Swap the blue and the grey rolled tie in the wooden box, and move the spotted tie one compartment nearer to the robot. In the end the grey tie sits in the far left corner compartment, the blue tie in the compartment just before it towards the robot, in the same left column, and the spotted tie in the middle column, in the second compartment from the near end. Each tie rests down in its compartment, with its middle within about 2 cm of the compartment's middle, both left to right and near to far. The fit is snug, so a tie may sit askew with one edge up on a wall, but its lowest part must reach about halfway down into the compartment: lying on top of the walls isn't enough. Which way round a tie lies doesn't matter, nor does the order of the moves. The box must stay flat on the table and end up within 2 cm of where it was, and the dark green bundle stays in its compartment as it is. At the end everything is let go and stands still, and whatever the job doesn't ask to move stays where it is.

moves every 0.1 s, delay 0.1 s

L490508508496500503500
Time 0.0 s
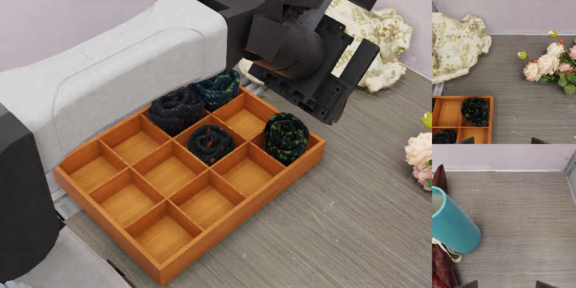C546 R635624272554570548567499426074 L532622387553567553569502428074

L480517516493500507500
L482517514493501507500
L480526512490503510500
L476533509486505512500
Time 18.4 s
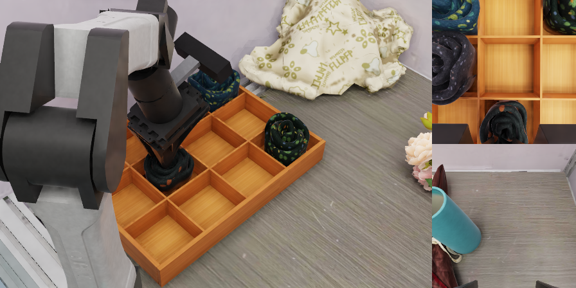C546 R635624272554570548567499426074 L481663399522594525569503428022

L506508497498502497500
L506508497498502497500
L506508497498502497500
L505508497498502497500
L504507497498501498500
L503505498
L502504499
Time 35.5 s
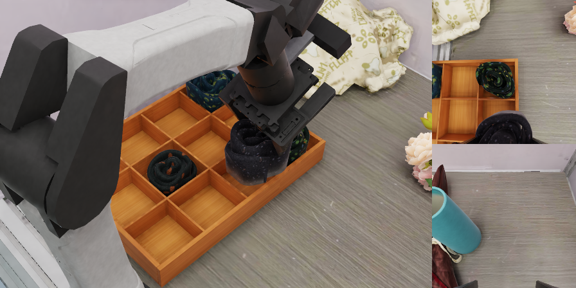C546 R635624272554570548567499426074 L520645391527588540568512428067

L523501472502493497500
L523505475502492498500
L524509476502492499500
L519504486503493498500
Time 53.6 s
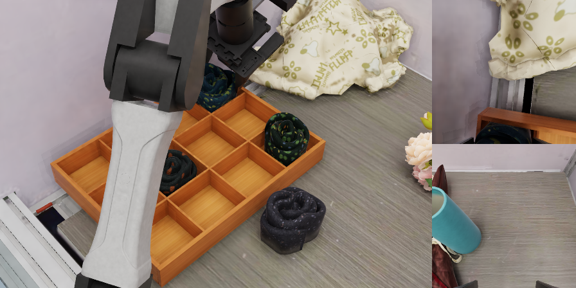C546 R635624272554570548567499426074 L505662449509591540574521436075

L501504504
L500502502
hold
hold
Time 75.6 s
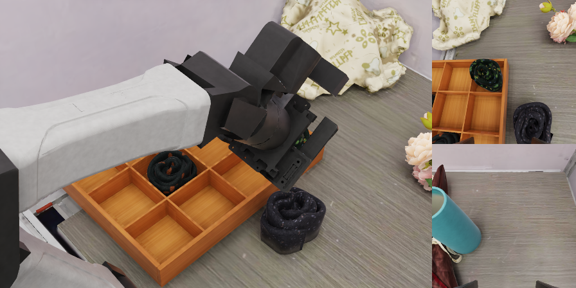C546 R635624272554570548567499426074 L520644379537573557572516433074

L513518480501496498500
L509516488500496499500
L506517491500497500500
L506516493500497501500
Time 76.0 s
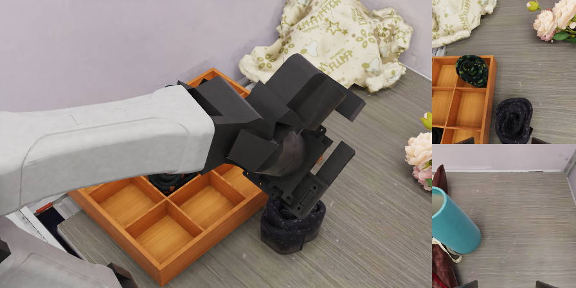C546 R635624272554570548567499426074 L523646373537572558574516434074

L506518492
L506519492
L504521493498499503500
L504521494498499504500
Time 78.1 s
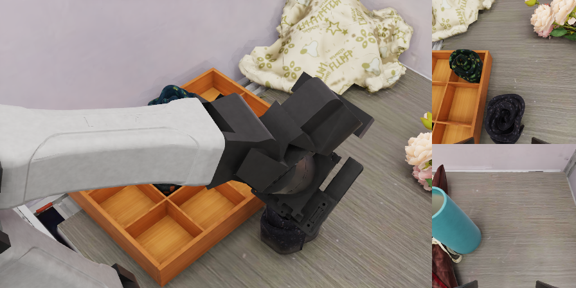C546 R635624272554570548567499426074 L525650370535573559575516436074

L503503500
L502502500
L502503500
L501503500
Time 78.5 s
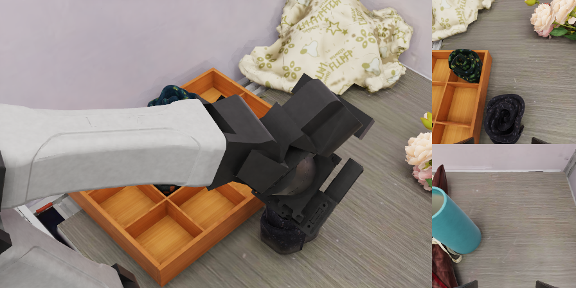C546 R635624272554570548567499426074 L525650370535573559575516436074

L501503500
L501503499
L501503499
L501503499
L501503499
L501503499
L501502499
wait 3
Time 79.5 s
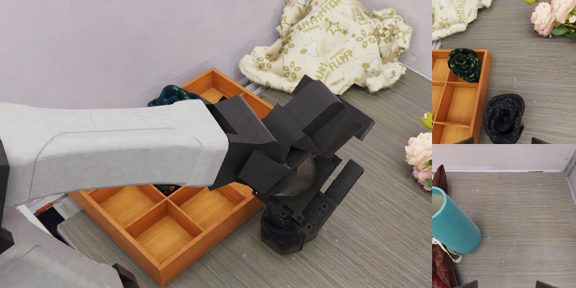C546 R635624272554570548567499426074 L525650370534573559575516436074

L503509503500501501500
L506518507
L508522511
L508520514
L509509512
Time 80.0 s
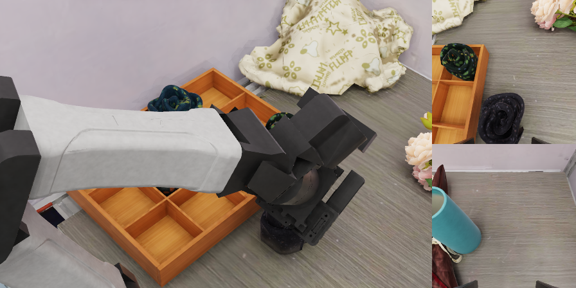C546 R635624272554570548567499426074 L526658371532575558575518436074

L510504512501502498500
L510504511501502498500
L508505510
L507505509
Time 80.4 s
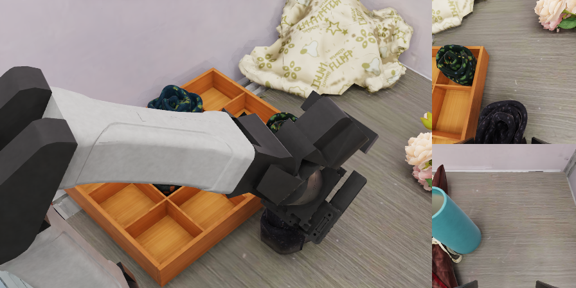C546 R635624272554570548567499426074 L528660374532574559575518437074

L506505508
L505506507
L503505505
L503504505
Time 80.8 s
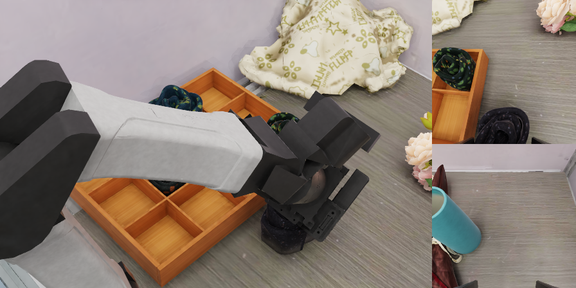C546 R635624272554570548567499426074 L530662376532574559576518437074

L503504506
L502504505
L501503504
L501501502
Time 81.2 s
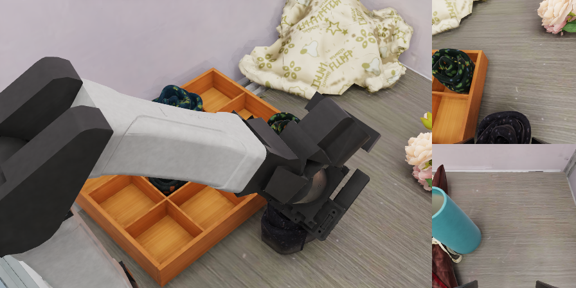C546 R635624272554570548567499426074 L530663377533573559576517437074

hold
hold
hold
L501501502
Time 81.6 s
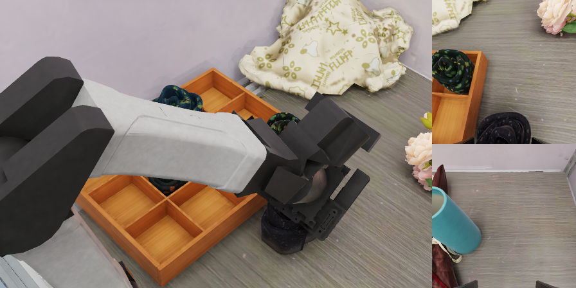C546 R635624272554570548567499426074 L531663377533573559576517437074

L502501504
L502500503500502500495
L503498503500501500495
L503497502500501499492
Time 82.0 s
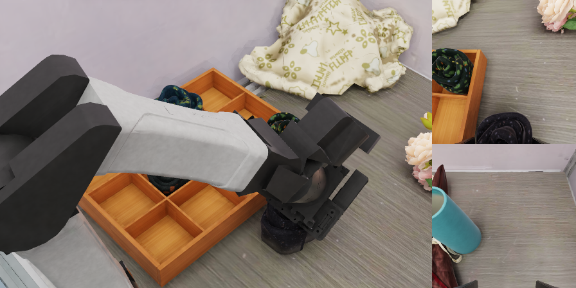C546 R635624272554570548567499426074 L530664378533574558575518436070

L503497502500501499492
L503497502500501499492
L503497502500501499492
L503496501500501499495
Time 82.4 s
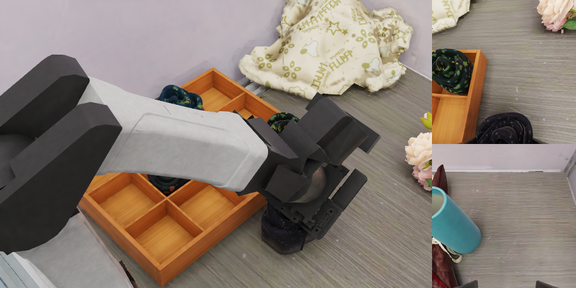C546 R635624272554570548567499426074 L530664378533574558574518436067

L503496501500501499495
L503496501500500499506
L503497501
L503497501
L503496501
L503496501
L503496501
L503497501
L503497501
L503496501
L503496501
L503496501
L503496501
L503496501
L502484502501501499500
L502471502
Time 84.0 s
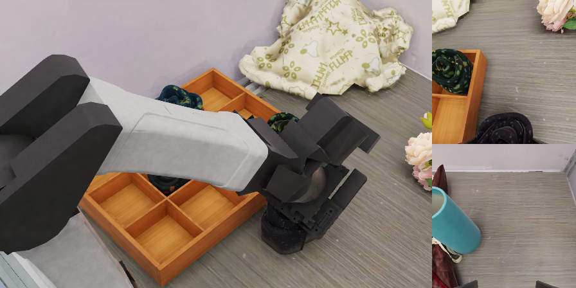C546 R635624272554570548567499426074 L531664378533574558574517435066

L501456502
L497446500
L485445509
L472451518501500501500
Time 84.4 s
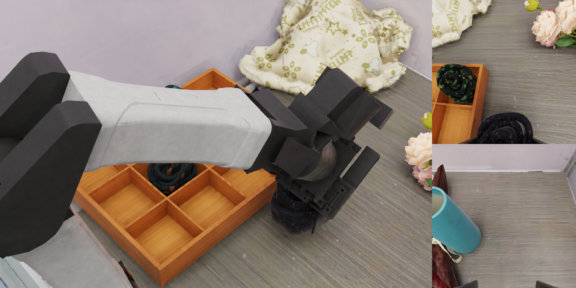C546 R635624272554570548567499426074 L533652379536573558574516435065

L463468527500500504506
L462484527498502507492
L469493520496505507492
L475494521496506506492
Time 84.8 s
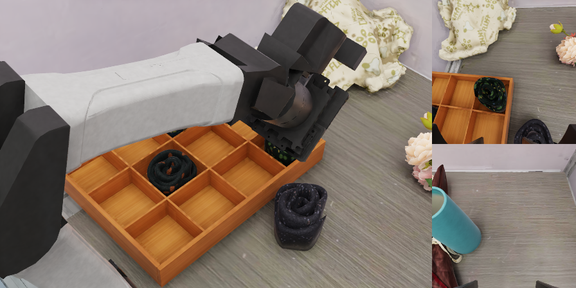C546 R635624272554570548567499426074 L523641392532572562578517440051

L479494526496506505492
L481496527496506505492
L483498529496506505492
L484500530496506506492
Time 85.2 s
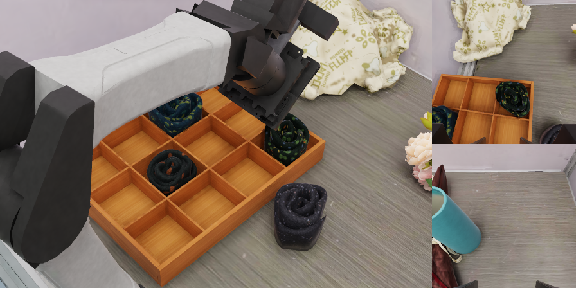C546 R635624272554570548567499426074 L516639403531574560577518438027

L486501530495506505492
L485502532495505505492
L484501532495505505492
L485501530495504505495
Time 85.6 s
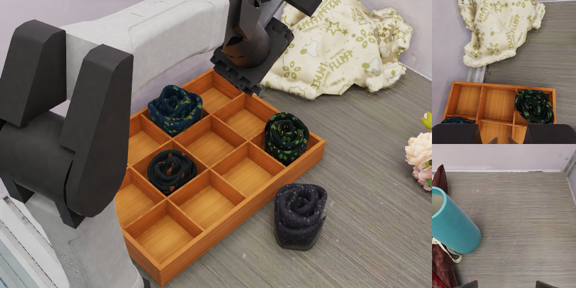C546 R635624272554570548567499426074 L512639416529577557575518437024

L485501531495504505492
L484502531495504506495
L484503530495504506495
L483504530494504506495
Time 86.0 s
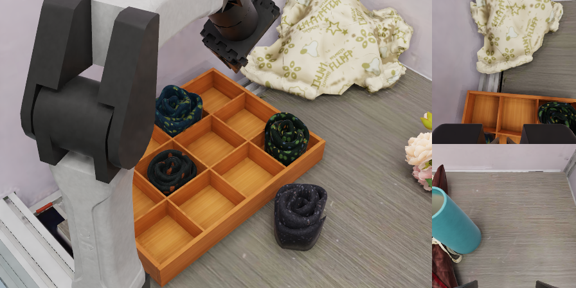C546 R635624272554570548567499426074 L508639428527579555574519436005

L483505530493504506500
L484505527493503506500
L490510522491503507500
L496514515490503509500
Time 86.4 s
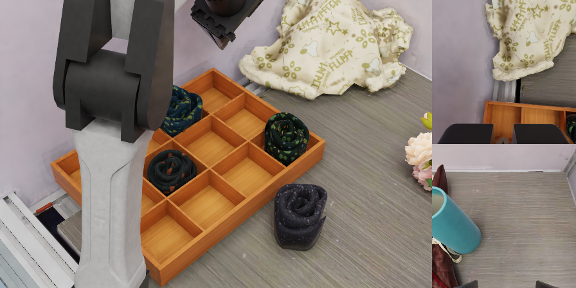C546 R635624272554570548567499426074 L504639442524582552573521434000

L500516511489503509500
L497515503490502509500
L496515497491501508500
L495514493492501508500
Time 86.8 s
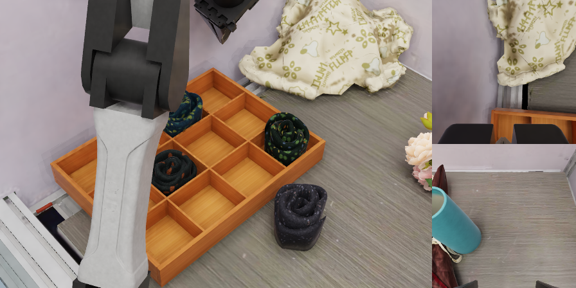C546 R635624272554570548567499426074 L505643448521586546570519432000

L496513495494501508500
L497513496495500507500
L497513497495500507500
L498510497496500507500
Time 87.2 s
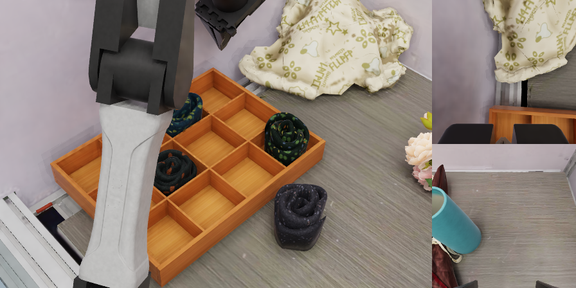C546 R635624272554570548567499426074 L505646448519588543570518431000

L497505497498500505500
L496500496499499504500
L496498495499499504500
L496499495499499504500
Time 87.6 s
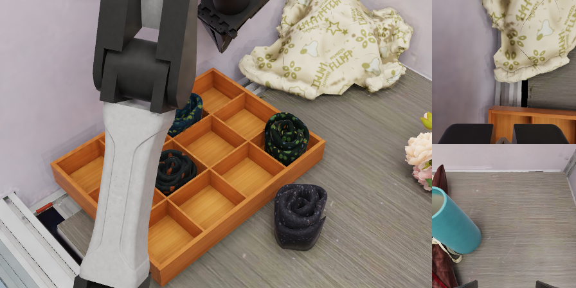C546 R635624272554570548567499426074 L505647449518589542570518431000

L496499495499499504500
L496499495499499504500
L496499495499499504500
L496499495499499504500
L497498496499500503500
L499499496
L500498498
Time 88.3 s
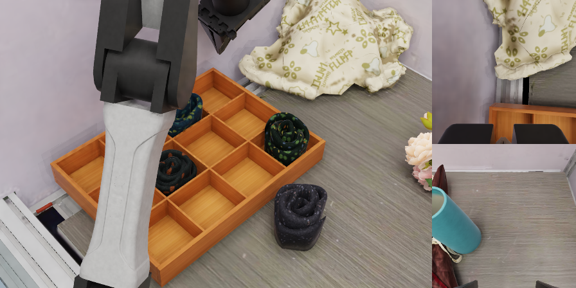C546 R635624272554570548567499426074 L504648448516590541570519431000

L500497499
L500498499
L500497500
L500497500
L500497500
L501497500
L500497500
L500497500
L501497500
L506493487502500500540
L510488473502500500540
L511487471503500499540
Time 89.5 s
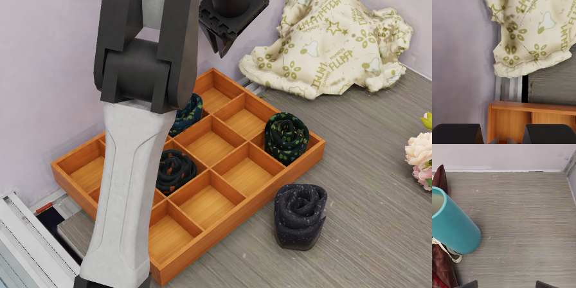C546 R635624272554570548567499426074 L504649446514591539569519430022

L513481469506499496540
L512480470509497494526
L510484468508496493512
L512487468508497492500
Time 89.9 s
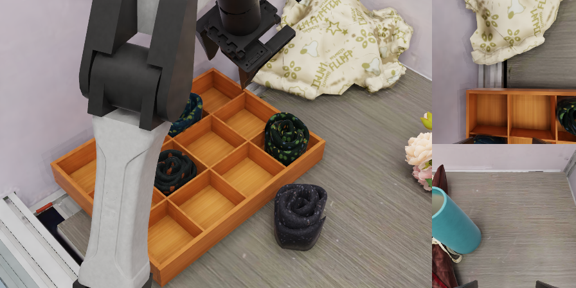C546 R635624272554570548567499426074 L507647432515591538567519428075

L515489469509497491500
L515491467509497490500
L515491466509497490500
L514490466509497489500
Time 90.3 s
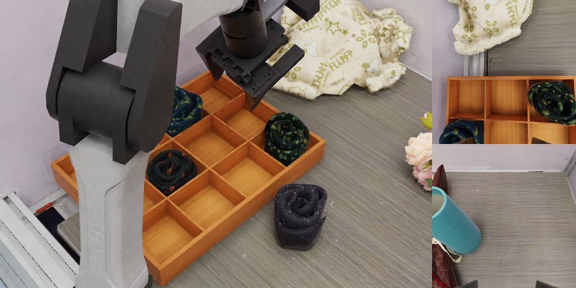C546 R635624272554570548567499426074 L510647418519590540567518428075

L513491470509496490500
L513492469508496490500
L513494467508496490500
L513495467507496490500
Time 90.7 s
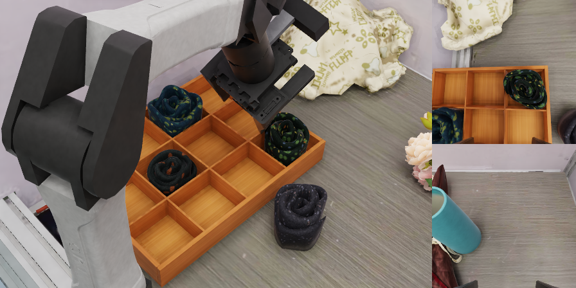C546 R635624272554570548567499426074 L513646404525586544568517429075

L512496465507496490500
L512495465507496489500
L512497465506496489500
L512497464505495490500
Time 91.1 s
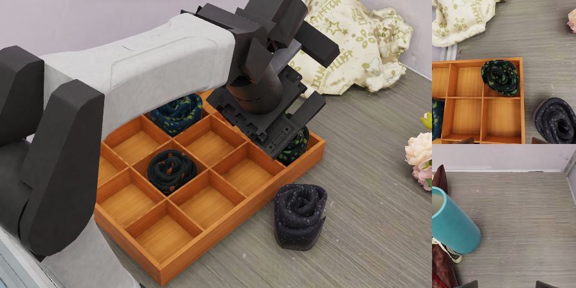C546 R635624272554570548567499426074 L516645390531582547568515429075

L513498465505495490500
L512500467505495491500
L512504470503494492500
L513506475502493493500
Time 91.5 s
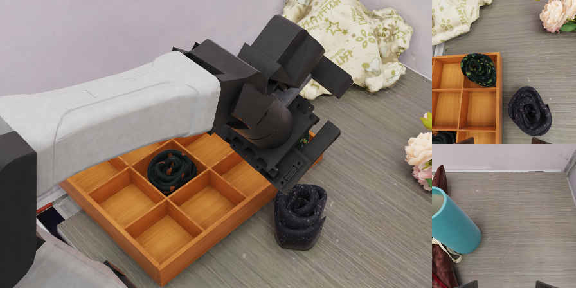C546 R635624272554570548567499426074 L520645377536579550568514428075

L513508480502493494500
L509506487501493495500
L506506492501494496500
L506506494501494496500
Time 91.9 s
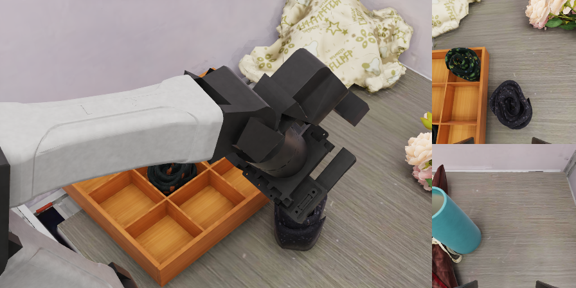C546 R635624272554570548567499426074 L523647371536579550569514429075

L506508493501495497500
L506509493500496498500
L505509495500496498500
L505510495499496498500
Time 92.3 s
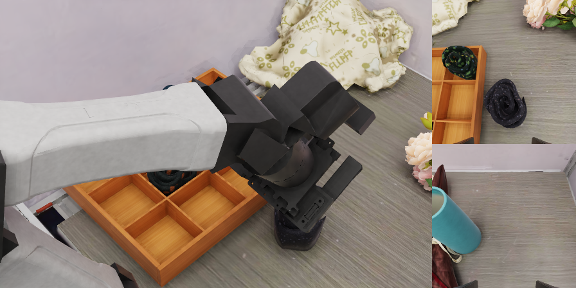C546 R635624272554570548567499426074 L524648368535578551570514430075

L504510497499496498500
L502506499500497498500
L501502501500498497500
L502501501500498497500
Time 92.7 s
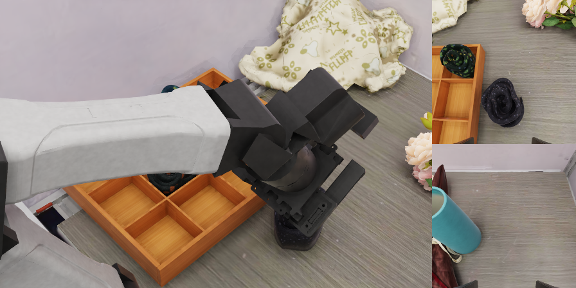C546 R635624272554570548567499426074 L524649368535578552571514431075

L502501501500498497500
L502501500500498497500
L502501500500498497500
L502501501500498497500
L502502501500498497500
L502501501500498497500
L502501501500498497500
L502501500500498497500
L502501500500498497500
L502501501500498497500
L502501501500498497500
L502502501500498497500
L506502503500493497500
L510503505500487496500
L511505505499481498500
L511504505498477498500
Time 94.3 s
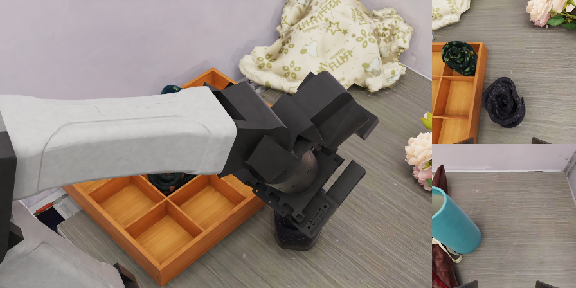C546 R635624272554570548567499426074 L525651368529579553575515436075

L511501507499475497500
L508501507499473497500
L507502506499472498500
L506503505499473498500
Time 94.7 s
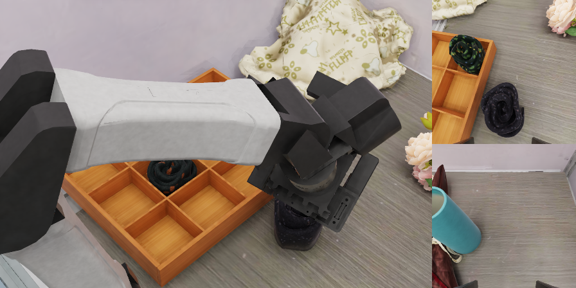C546 R635624272554570548567499426074 L529652369519580557586514451075

L503502504500479498500
L502502503500480498500
L502502503499480498500
L504502503499484498500
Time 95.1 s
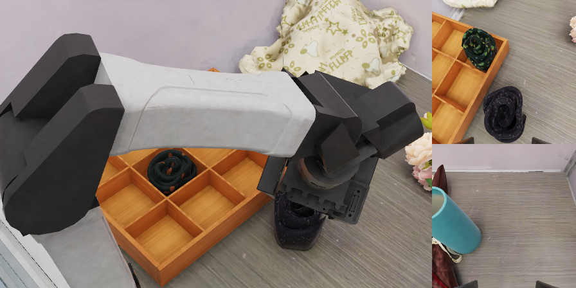C546 R635624272554570548567499426074 L530653371507580559594515469075

L504502502500485498500
L503502502500485499500
L502501502500488498500
L501499501500492497500
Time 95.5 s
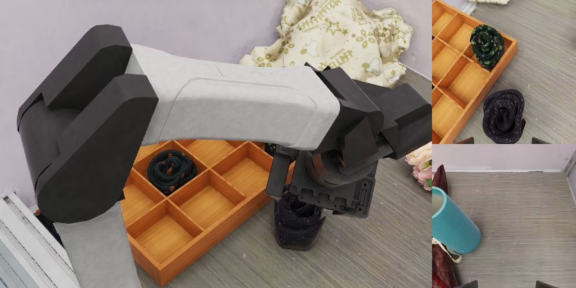C546 R635624272554570548567499426074 L532653372499581559597514483075

L499499500500495497500
L499499500500497498500
L500499501500497498500
L500499501500497498500
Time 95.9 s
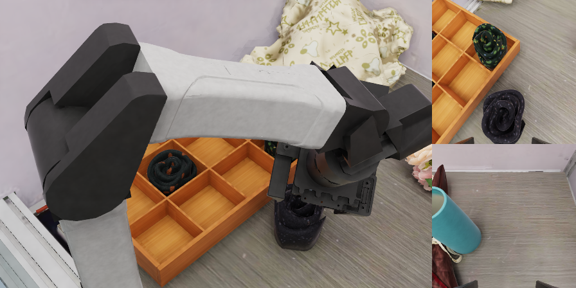C546 R635624272554570548567499426074 L532653372498581559598514485075

L500499501500497498500
L500499501500497498500
L500498501500498498500
L500498501500498498500
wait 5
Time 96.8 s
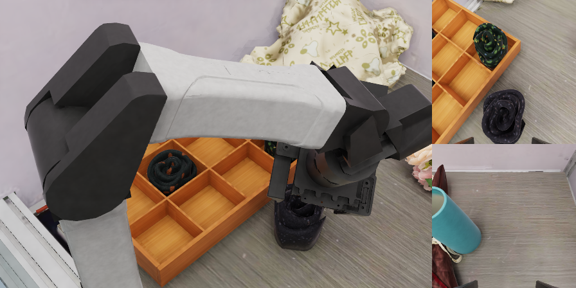C546 R635624272554570548567499426074 L532653372498581559598513486075

L500507505
L500516511500500500500
L500521515
L500526516
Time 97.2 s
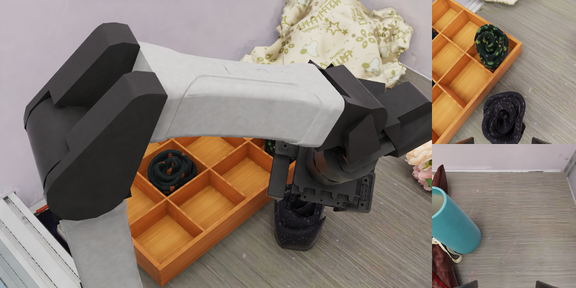C546 R635624272554570548567499426074 L531654374498580560599511489075

L501524510499503502500
L503524508498504502500
L503523507498504501500
L502522507498504501500
